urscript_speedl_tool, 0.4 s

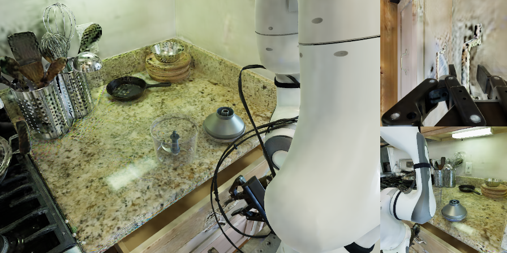R 122 681 467, -59 79 18, -55 -55 63, 33. Camera 580, 0 63 78, 100 0 0

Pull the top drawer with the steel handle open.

speedl(in_tool([0.004, 0.019, -0.066, 0.14, 0.13, 0.06]), a=5)
rq_move(161)
